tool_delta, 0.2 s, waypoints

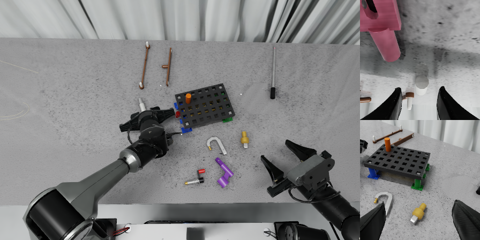R 250 579 142, -44 38 81, 85 -10 51, 68. L -112 710 304, -22 76 61, -94 1 -35, 37. Camera 740, 0 93 37, 100 0 0

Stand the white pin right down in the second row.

R500500500500500500500 L501501513499501500499
